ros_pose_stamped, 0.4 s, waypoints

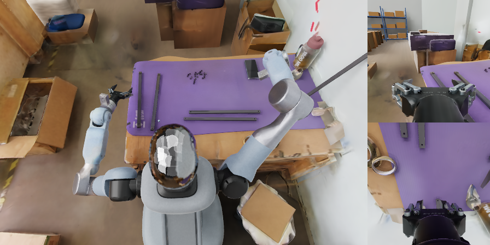R 516 -630 185, -1 -56 -83, 100 -3 1, 46. L 656 331 119, 92 -26 -30, -27 -96 0, 103. Camera -147 -27 1111, 46 -1 -89, -4 -100 -1
right_pose: {position: {x: 0.5155, y: -0.6304, z: 0.1846}, orientation: {x: 0.686, y: 0.665, z: -0.208, w: 0.210}}
right_gripper: {position: 0.0461}
left_pose: {position: {x: 0.6556, y: 0.3306, z: 0.1191}, orientation: {x: 0.799, y: -0.111, z: 0.586, w: 0.080}}
left_gripper: {position: 0.1034}

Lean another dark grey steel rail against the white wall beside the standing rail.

right_pose: {position: {x: 0.4882, y: -0.4882, z: 0.1306}, orientation: {x: 0.713, y: 0.687, z: -0.100, w: 0.102}}
right_gripper: {position: 0.0470}
